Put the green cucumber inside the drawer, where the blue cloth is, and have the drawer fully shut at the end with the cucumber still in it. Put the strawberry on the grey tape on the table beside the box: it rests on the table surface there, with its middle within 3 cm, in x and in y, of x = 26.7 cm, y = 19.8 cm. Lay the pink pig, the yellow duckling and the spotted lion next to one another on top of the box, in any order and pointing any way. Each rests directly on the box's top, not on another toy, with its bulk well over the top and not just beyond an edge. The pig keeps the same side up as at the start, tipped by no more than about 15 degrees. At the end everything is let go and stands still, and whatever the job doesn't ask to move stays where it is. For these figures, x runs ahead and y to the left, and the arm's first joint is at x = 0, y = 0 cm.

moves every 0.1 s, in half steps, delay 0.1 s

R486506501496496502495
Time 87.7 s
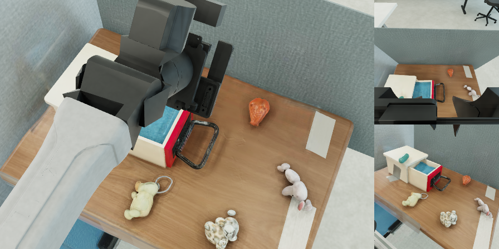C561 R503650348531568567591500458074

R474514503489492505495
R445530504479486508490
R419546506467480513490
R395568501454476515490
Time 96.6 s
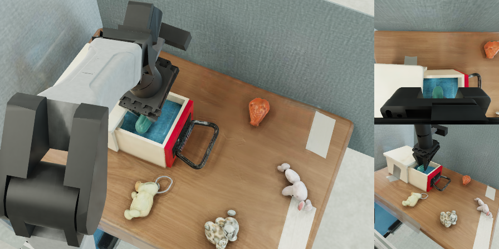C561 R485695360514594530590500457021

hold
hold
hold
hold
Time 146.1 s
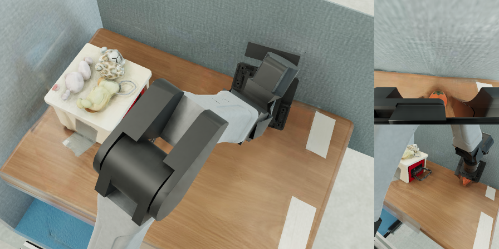C561 R540710373525569568594500465060

R500498500500500500490
R500498500500500500490
R500498500500500500490
R500498500500500500490
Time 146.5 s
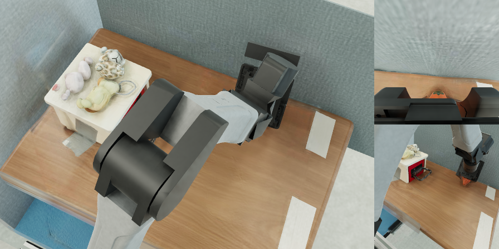C561 R540710373525569568594500465044

R500498500500500500490
R500498500500500500490
R500498500500500500495
R500500500500500500490
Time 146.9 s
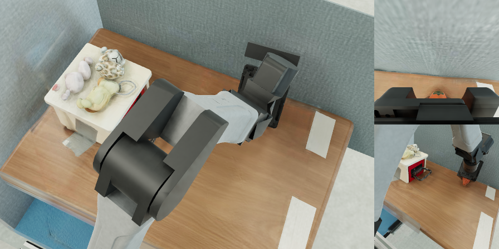C561 R540710373525569568594500465036

R500500500500500500495
R500498500500500500495
R500498500500500500495
R500498500500500500505
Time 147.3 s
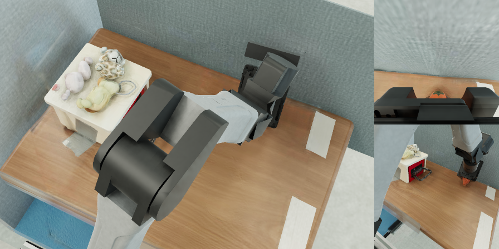C561 R540710373525569568594500465036

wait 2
R497486494
R495474489
R478460462
R463446434
R439430405
R426422394
R405426392
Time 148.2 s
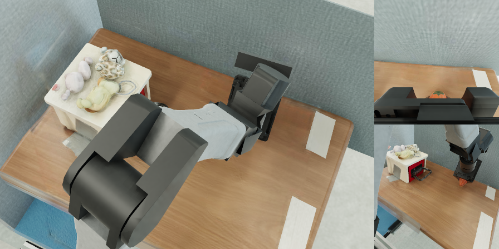C561 R532704362525570567593501464036

R390436396
R374452411500496500500
R362466419
R348484436496496502500
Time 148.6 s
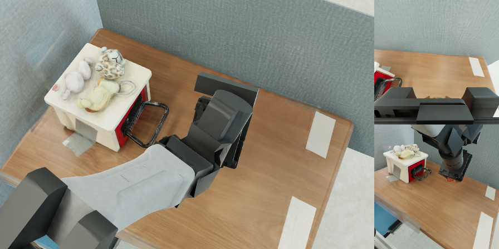C561 R515692346526567570594500466036

R343496444494500503500
R343512460492504503500
R346522470492508503500
R355536487492514503500
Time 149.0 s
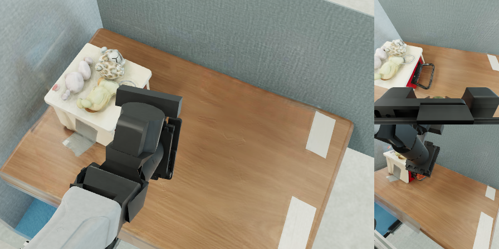C561 R486689341518566573597500476036

R365544498492520501500
R385550520496524500500
R399550540502526498500
R427534565512526499500
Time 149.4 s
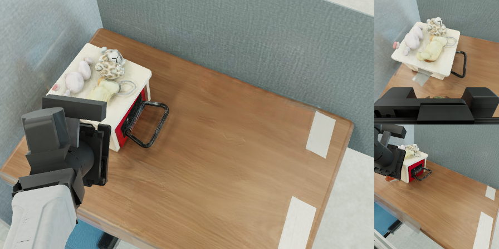C561 R459699339514573567598498482035

R443514589522522500500
R464500595526518505500
R479498586524514504500
R489498563520510504500
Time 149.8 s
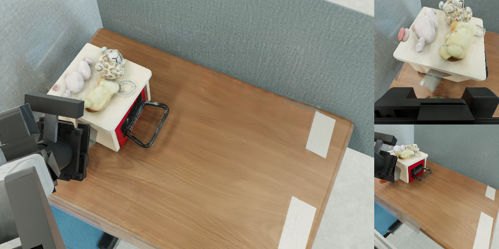C561 R451708346520573565597495476035

R493498546516506502500
R495496534514504501500
R497496528512504501500
R500494522510504501500
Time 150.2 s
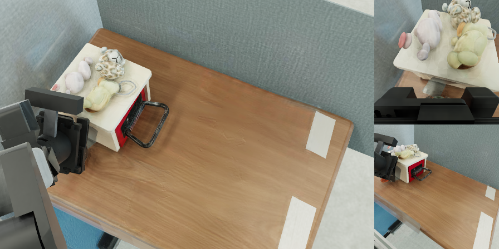C561 R450710350520571568597497474035

R500492518508504501500
R503492514508504499500
R503492512506504499500
R503494510506504499500
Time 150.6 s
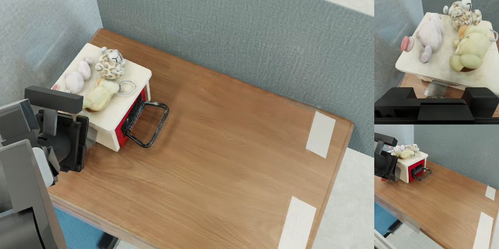C561 R449710352519570569597499474035

R503494508504504498500
R503496508
R501498506
R499496506
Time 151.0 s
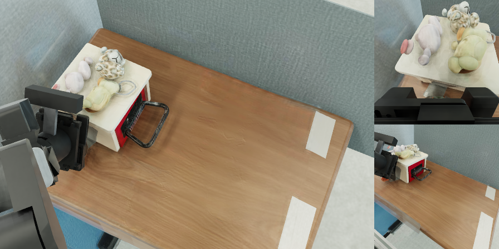C561 R450710352521569570596498473035

R500496504
R498496504
R498496504
R498496504
R498496504
R498496504
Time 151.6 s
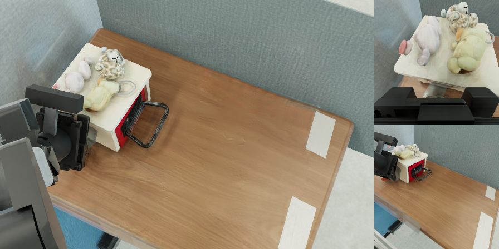C561 R450710353521568570596498472035

hold
hold
hold
hold
R500500498500500500519
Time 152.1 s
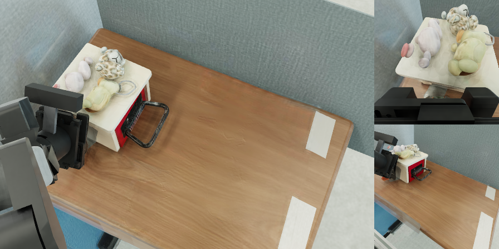C561 R450709353521568570596499472035

R500500498500500500519
R500502498500500500514
hold
hold
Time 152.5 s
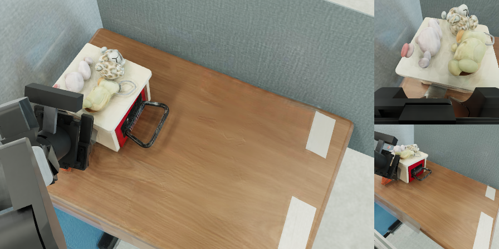C561 R450709353521568570596499472054

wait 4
R500484498
R500466496
R499432488
R496402481
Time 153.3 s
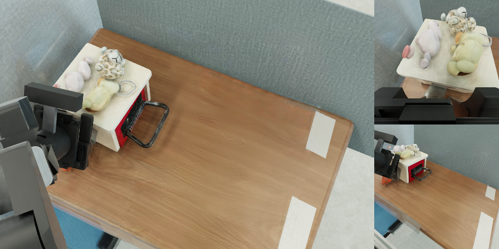C561 R450707353521568571596499472054

R493404469
R493422451492500497500
R498462441486500495500
R506486440483502492500
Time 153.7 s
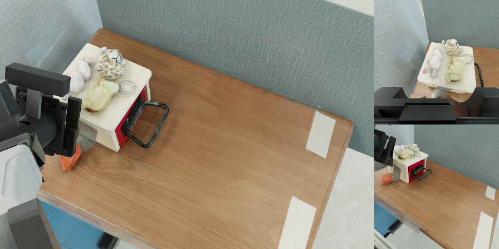C561 R447690352519563575596504473054

R509496455485502492500
R507494467489502493500
R506490481494502495500
R503490488
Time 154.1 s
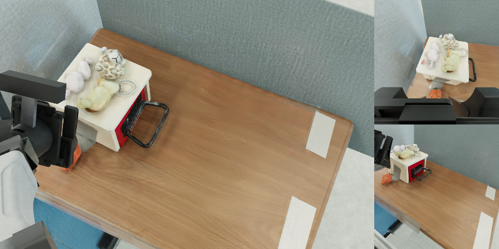C561 R448689346521567571596500472054

R503490494
R500490496
R500490496
R500490498
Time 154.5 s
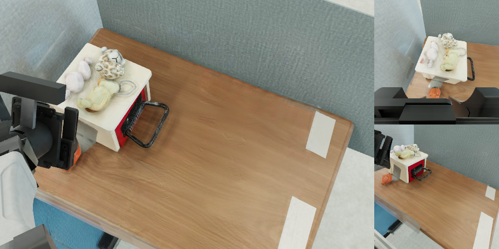C561 R448689345521568570596499472054

R500492498
R500494500
hold
hold
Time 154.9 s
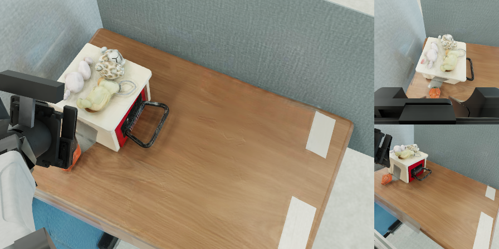C561 R448688345522568570596499472054

hold
hold
R497516514500496500512
R493532525500494500512
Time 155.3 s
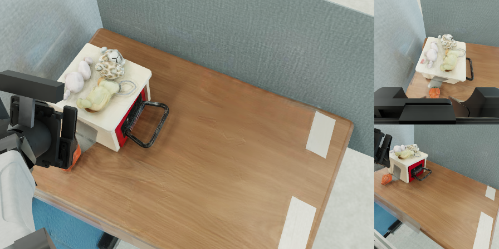C561 R448688345522568570596499472056

R493568529500492500507
R491598525500492502500
R496600516500494502500
R497586510502494502500
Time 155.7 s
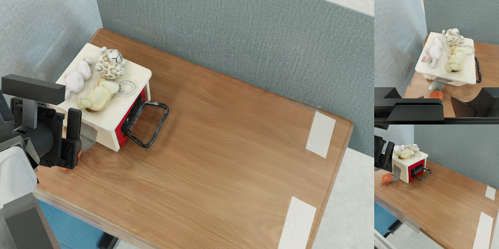C561 R447697348522569569596497473066

R492554515506494505500
R492536517509496507500
R495528514505496507500
R499528506504496504500
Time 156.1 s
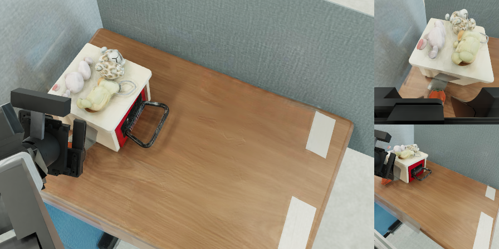C561 R446706349521568570597497474066

R502524500
R503522494
R503520492
R505520492
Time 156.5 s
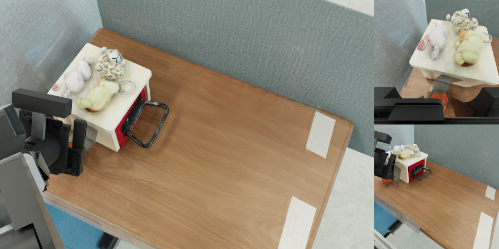C561 R446707350520567572597499474066

R505522490
R505522488494496499500
R505520490494498499500
R502510496
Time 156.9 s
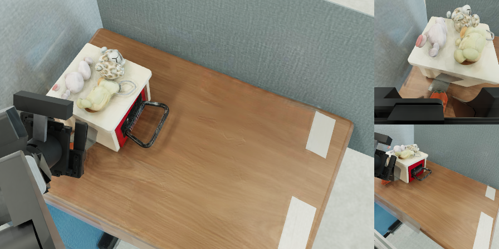C561 R446708349519567571597499475066

hold
hold
hold
hold
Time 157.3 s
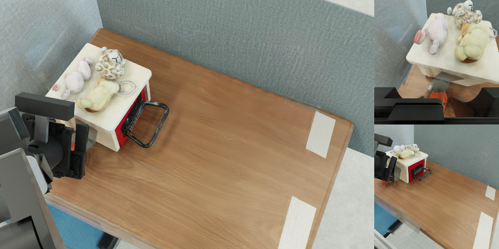C561 R446709349518568571597499476066

hold
R502500502500500500495
R504500504500500500495
R502500504500500500490
R500500504500500500490
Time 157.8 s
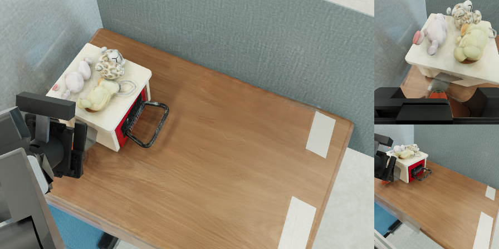C561 R447709349519568571597499475058

R498500504500500500490
R498498504500500500490
R501484508500500500490
R505472515502502500490
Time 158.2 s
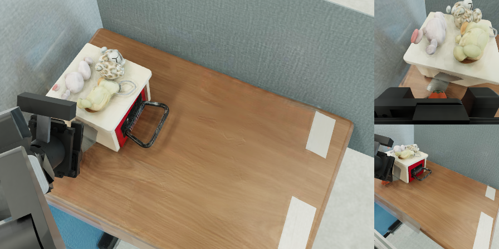C561 R447710349519568570597499475039

R512472523502508500490
R517476530502512500495
R515488526502512500490
R512504515500510500495
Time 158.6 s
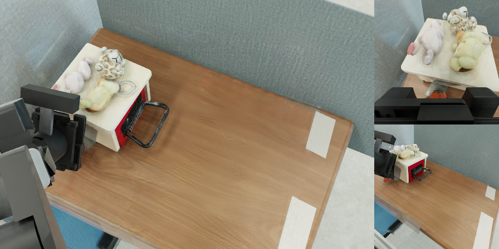C561 R449707352521568570596499472036

R508514505498506498495
R504512504500504498495
R501502508504504500505
R501496508504504500500
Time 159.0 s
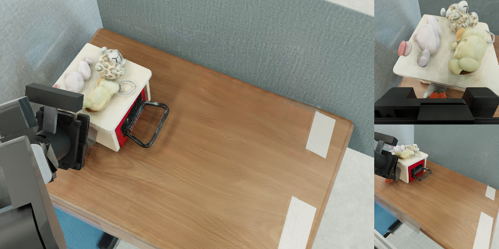C561 R450710353522569569596498471035

R503496506
R504496504
R504496504
R502496504
R502496504
R502496504
R502496504
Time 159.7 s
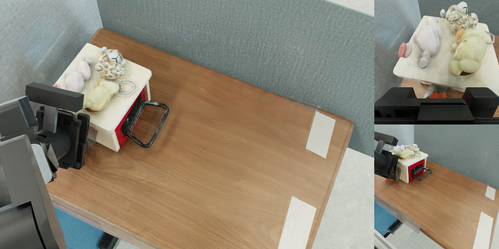C561 R450710353523569569596498470035

R502498504
R500498504
hold
hold
